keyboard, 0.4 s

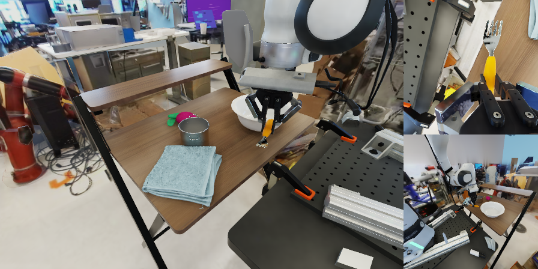R 169 295 444, 2 100 -1, -91 2 42, 21. Camera 383, -2 57 82, 100 3 0

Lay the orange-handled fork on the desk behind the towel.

> f1 x21
